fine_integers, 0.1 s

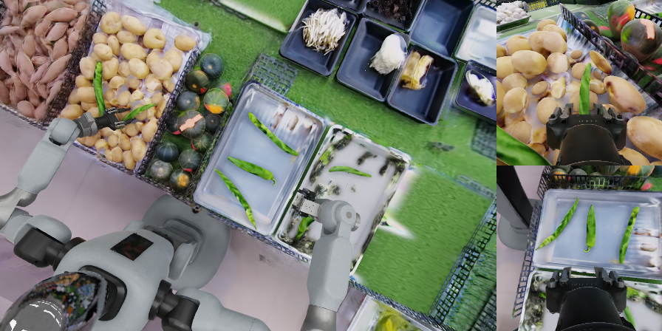R 424 -401 184, 2 30 -95, 99 10 5, 51. L 443 384 0, 61 -35 -71, -55 -83 -7, 46. Camera 392 -215 1354, 6 2 -100, 44 -90 0
42395,-40097,18414,-19517,-21858,-3600,5077,44272,38397,-43,26377,-8389,11149,4554

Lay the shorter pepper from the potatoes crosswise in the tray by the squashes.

42404,-40115,18434,-19537,-21843,-3631,5148,44272,38397,-44,26369,-8384,11165,4023
